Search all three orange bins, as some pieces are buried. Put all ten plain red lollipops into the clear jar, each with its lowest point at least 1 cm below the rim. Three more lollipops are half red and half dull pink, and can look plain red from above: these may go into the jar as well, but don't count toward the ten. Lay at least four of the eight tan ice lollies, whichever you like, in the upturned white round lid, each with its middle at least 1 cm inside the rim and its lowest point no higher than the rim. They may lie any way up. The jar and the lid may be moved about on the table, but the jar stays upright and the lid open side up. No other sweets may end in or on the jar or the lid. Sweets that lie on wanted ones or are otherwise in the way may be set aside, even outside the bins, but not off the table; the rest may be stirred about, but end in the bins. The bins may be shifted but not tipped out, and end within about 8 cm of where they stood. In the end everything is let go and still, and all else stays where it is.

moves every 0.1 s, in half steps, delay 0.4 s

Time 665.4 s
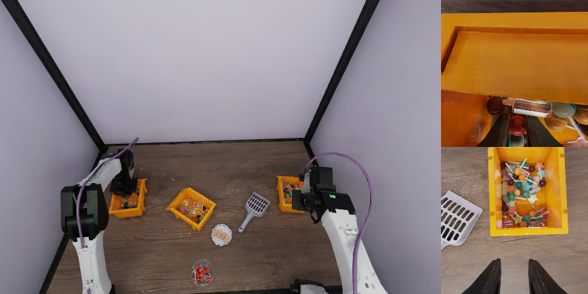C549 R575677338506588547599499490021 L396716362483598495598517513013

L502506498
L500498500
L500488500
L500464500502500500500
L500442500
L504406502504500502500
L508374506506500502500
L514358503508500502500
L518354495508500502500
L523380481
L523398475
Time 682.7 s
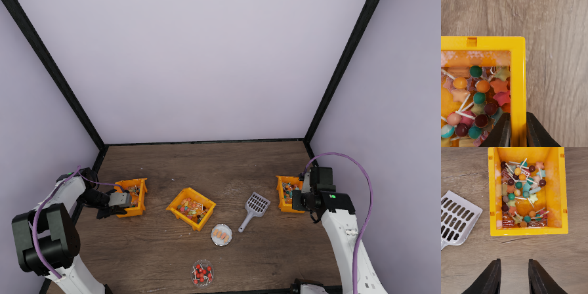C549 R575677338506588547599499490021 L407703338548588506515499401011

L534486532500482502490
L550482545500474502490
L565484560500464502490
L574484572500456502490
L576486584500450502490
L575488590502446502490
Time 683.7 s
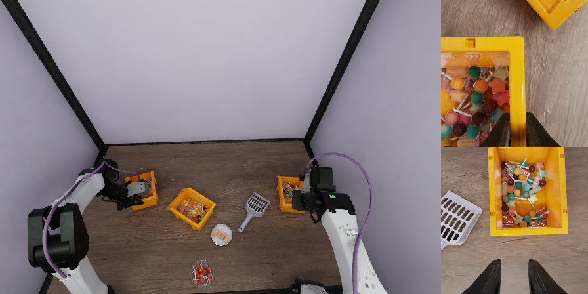C549 R575677338506588547599499490021 L424702351546588514535497406010

L558498613504440504490
L556496613504442504490
L550496607504444504490
L545498601506448504490
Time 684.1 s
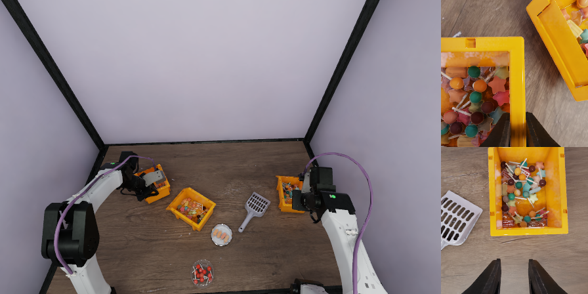C549 R575677338506588547599499490021 L438701362541589522554496416010

L537498588506452504490
L532498582504456504490
L526496576504460504490
L520496567504464502490
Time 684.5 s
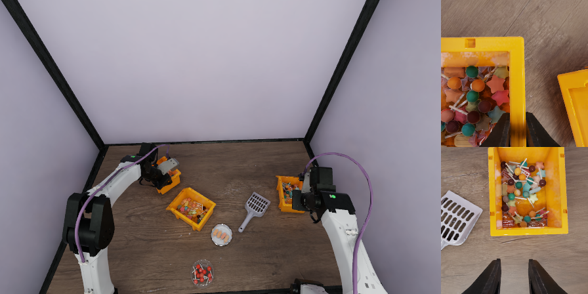C549 R575677338506588547599499490021 L449701376534589530571497430010

L517496557504468504490
L517496553504470504490
L521498553504472504490
L523498553504474504490
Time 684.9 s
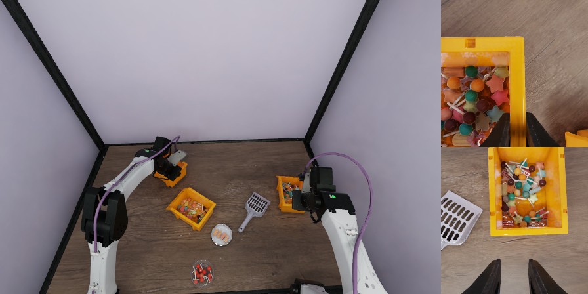C549 R575677338506588547599499490021 L455702386527589536582498443010

L532496540504476504490
L541496528504478502490
L554496507504482502490
L571494492504488502490
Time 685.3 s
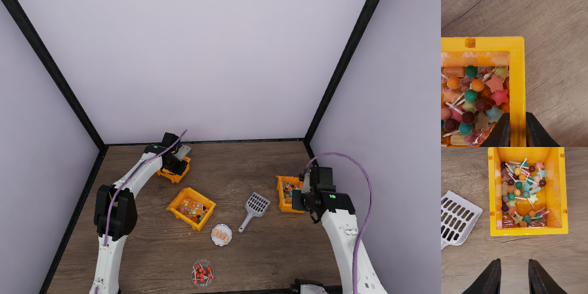C549 R575677338506588547599499490021 L459702392523590538588498452010

L588494475504492500490
L598494465504494500490
L600494459504496500490
L598494457506496500490
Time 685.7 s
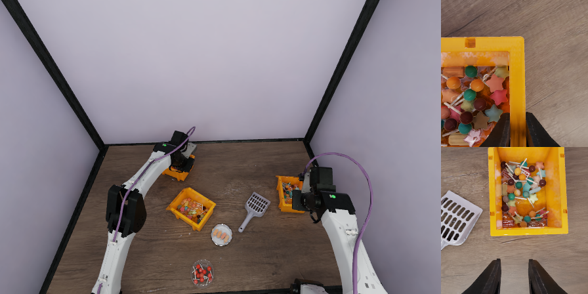C549 R575677338506588547599499490021 L467702394518590540592500460010

L592494457506496500490
L588494459506494498490
L576496466506494498490
L566498474506494498490
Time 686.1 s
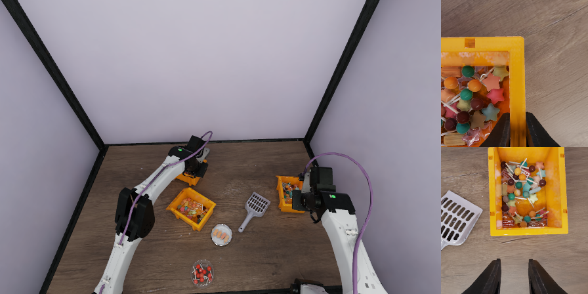C549 R575677338506588547599499490021 L483703386518590539591500458010

L545500486506494498490
L530502496506494498490
L516502507506494498490
L509504511504494498490
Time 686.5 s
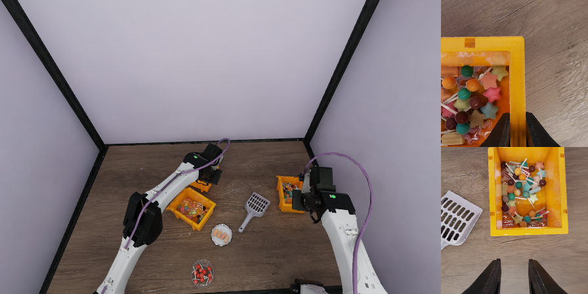C549 R575677338506588547599499490021 L496703378518590539591501458010

L507504512504496498490
L505502512504496498490
L505502512504496498534
L505502512504496498534
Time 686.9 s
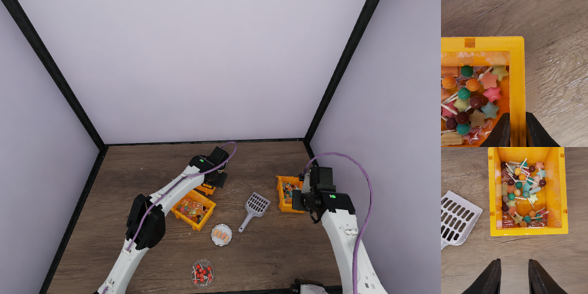C549 R575677338506588547599499490021 L499703376517590540591501458010

L507502514506496498530
L507496516508496500500
L507490516508498498500
L507486518510498499500
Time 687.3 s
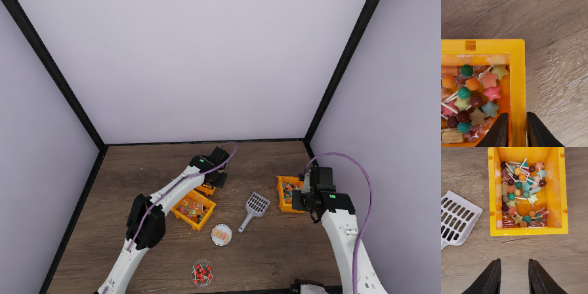C549 R575677338506588547599499490021 L499704376517591539591500459042

L505482518510498499500
L503482518510498499500
L505482518510500499500
L505482518510500499500
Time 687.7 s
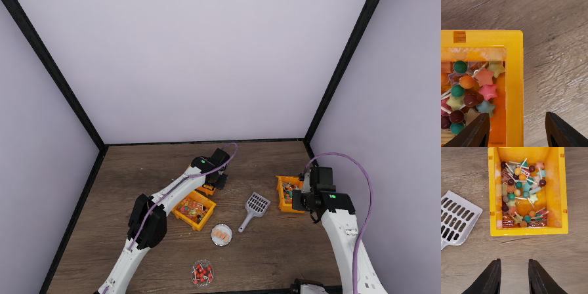C549 R575677338506588547599499490021 L500706375517591538591500460044

L505482518510500499500
L505482518510500499500
L505482518510500499500
L503484518510498499500
L503488516508498498500
L501492512506498500500
L499492510
L499494510
L498498506
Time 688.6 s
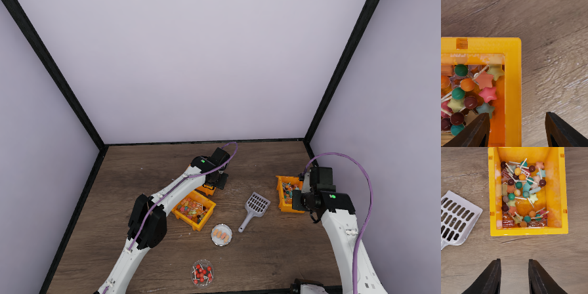C549 R575677338506588547599499490021 L500704376518590539592499460044

L496500506
L496500506
L496502506
L496500506
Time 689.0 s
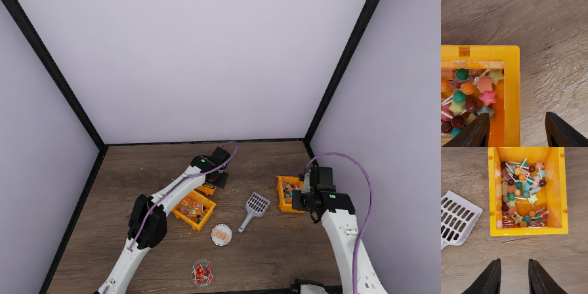C549 R575677338506588547599499490021 L501703377519590540592499460044

L496500506
L496500506
L496500506
L496500506
L496500506
L496500506
L496500506
L496500504
L496500504
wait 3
R500504502498508502500 L498490498
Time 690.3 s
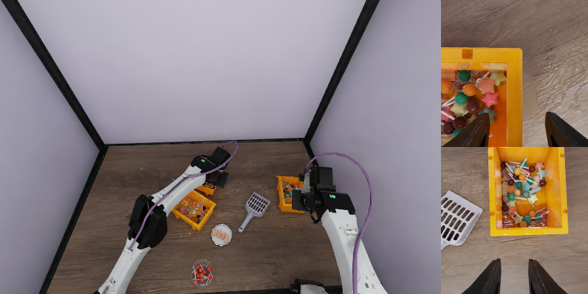C549 R575677338506588547599499490021 L501703377517590541592500460044

R500506504498518502500 L498480496
R500514508494540502530 L494456492
R501518510490562501530 L491432485
R507524514490584499520 L487418479
R515518515492602496500 L483412473
R521516513497612490500 L472424468
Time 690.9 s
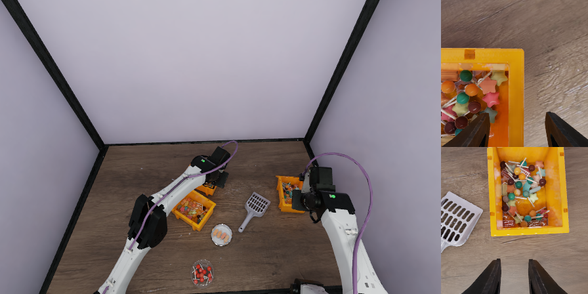C549 R574677338506588546599501485031 L501702378517589541592500461044

R523514511499618484500 L462434464
R528514508503620476500 L427454452498496506493
R530514504506620470500 L401452440500494506493
R530512500510618464500 L365442435506492504486
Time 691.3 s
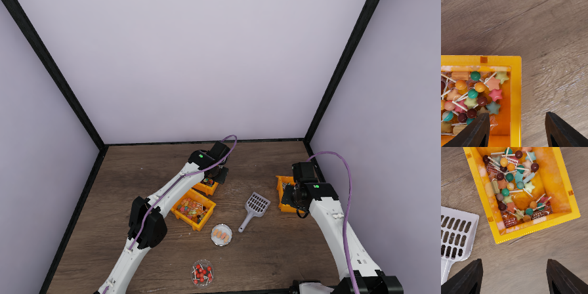C549 R572682341518592536590500457050 L500693377518589542592500461044

R528510498514616461500 L347428448516488501489
R528506494518606459500 L332432451518486501492
R529502492518598457500 L333442449518484503500
R529494484516576461500 L337456445516482503500
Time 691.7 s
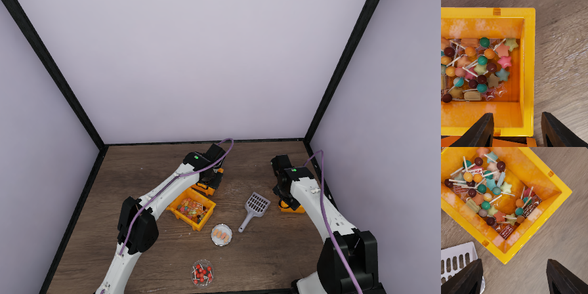C549 R571688346540590517552492415050 L489693366511593535592503462034

R527488483512556465500 L337468439512482505500
R527492479506534472500 L333472435510478503500
R529496482501518478500 L333472433510476503500
R533514486499508480500 L334476429510472501500
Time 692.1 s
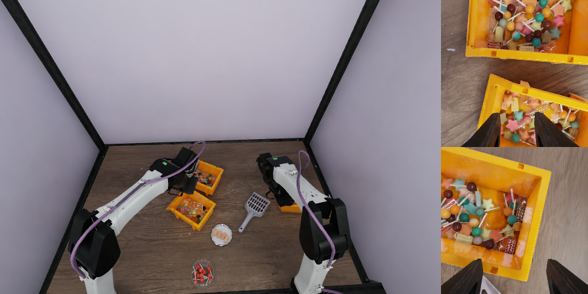C549 R571693349555584500507495400050 L463685357506591540596506472027

R539532486495504482500 L336478425508470498500
R541548484495502484500 L338484423508464494500
R543552486495502484500 L340488421506462492500
R540540492495500486500 L356496420505462488500
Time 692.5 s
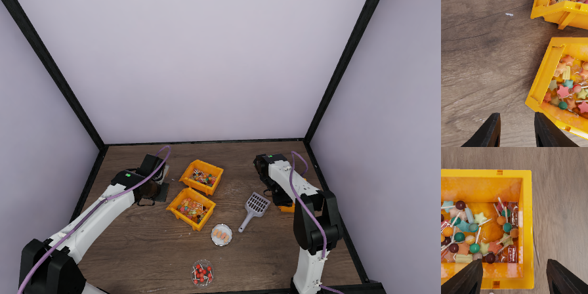C549 R572694348559581496493500400050 L437681347498590544599508487027

R534530494495498486500 L374500425503464486500
R524520493493496488500 L411508437501476488500
R519516489491496489500 L443512449499484488500
R513514487488496491500 L480514465497496490500
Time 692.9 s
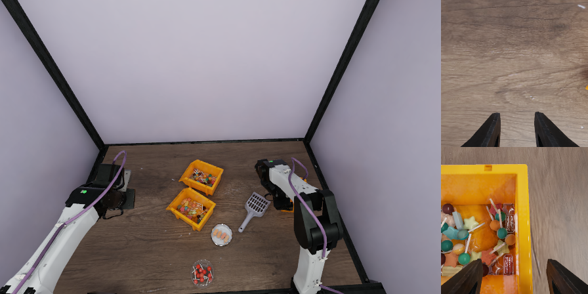C549 R576701347561579495490501400050 L409677337487587548599507513027

R513514485488496491500 L501514476496504492500
R513512483486496491500 L511514483496506494500
R513512483486496491500 L511514485498506494500
R511512483486496493500 L511512483498506496500
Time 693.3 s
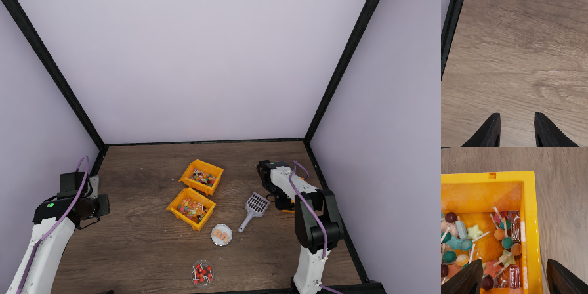C549 R577702348562579497490504401050 L394676331483586547596503529027

R511512483486496493500 L511512485498506496500
R511512483486496493500 L509512484498504496500
R511512483486498493500 L509512484498504496500
R511512483486498493500 L509512484498504496500
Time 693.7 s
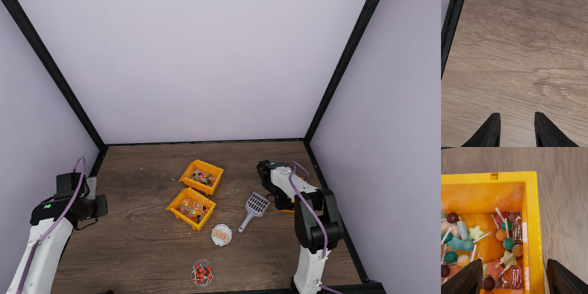C549 R578702348562578497490504401050 L395676331484587547596502529027

R511512483486498493500 L509512484498504496500
R509512482486498495500 L509512484498504496500
R509512482486498495500 L507510486498504496500
R507512482486498495500 L504504492
R507512482486498495500 L502502496
R507512480486498495500 L502502496
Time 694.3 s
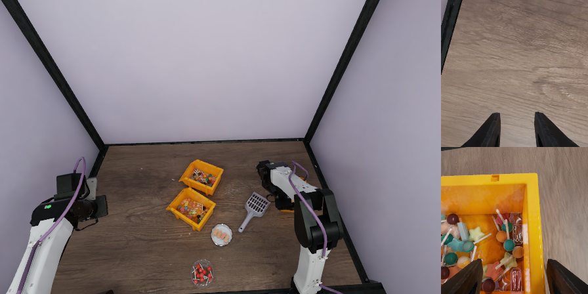C549 R578702348563578497491504401050 L395677330485587547596501528027

R507512482488498495500 L500502496
R507512482488498495500 L500502496
R507512482488498495500
R507512482486498497500
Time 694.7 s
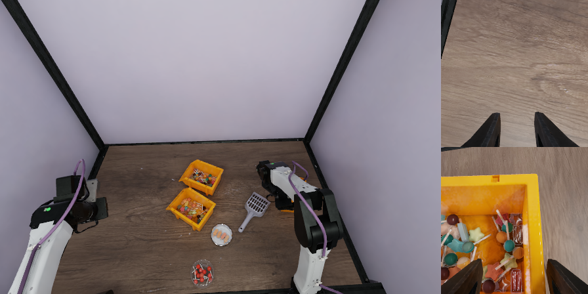C549 R578702348563577497491504400050 L396677329486587547596500527027

R507512480486498497500
R505510482488498497500
R505510482488498497500
R503510482488498499500
R503510482488498499500
R503510482488500499500
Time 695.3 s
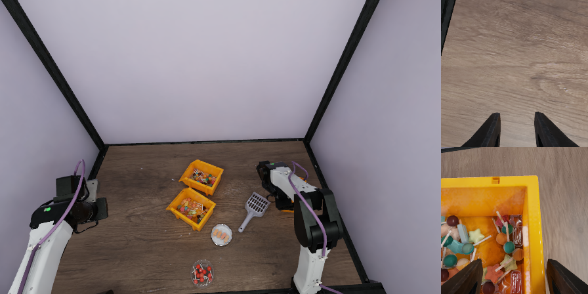C549 R579702348564577497491504400050 L396677329487587547596500527027

R503510482488500499500
R503510482488500499500
R503510482488500499500
R503510482488500499500
R503510484488500499500
R501508484490500499500
R499508486492500502500
R499508486492500502500
R499508486492500502500
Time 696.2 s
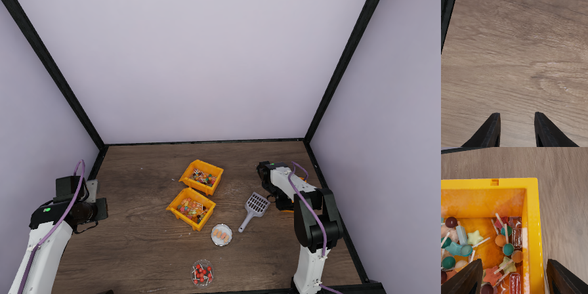C549 R579703348565576496492502400050 L396677328487587547596500527026

R499508486492500502493
R499506486492500502493
R499506486492500502486
R497506488494500502486
R497506488494500502486
R497504490494500502486
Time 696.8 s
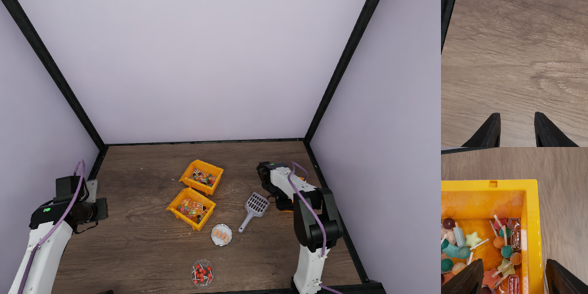C549 R579703348565576496492502400045 L396677328487587547596500527026

R496504492496500502486
R496504496498500502486
R496504498500500502488
R496504502502500502490
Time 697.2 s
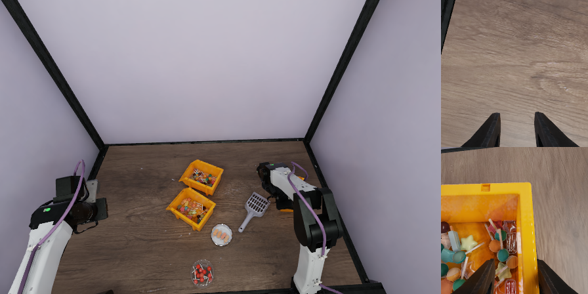C549 R579703346565576494492500400026 L396677328487587547596500527026

R496504504502500502492
R496504506504500502492
R496504506502500502495
R496504504
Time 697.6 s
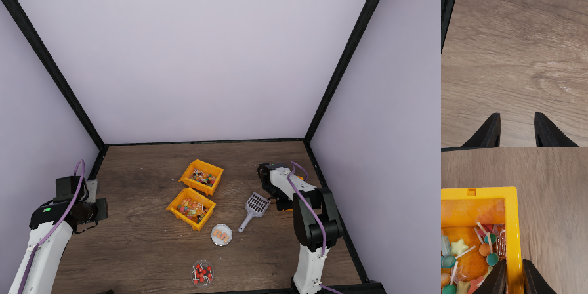C549 R580703345565575493492497400011 L396677328487587547596500527026

R496504504
R496504504
R496504506
R496504504
R496504504
R496504504
R496504504
R496504504
R496500506
R496498506
R493494514502494502490
R493492522502490502490
R492488540502480502490
R489486557502472502490
R486484577502460502490
R483486591502454502490
R483488599502448502490
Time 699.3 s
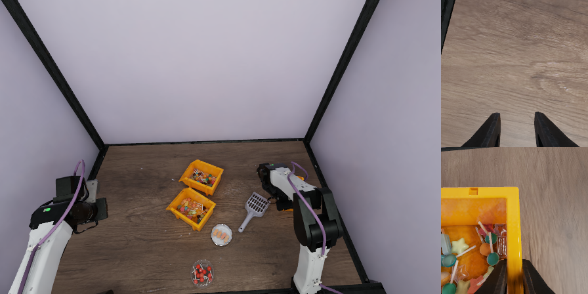C549 R580703346565575493493498400010 L396677328487587547596500527026

R482488603500446502490
R480488605500446502490
R480488607500446502490
R480488607500446502490
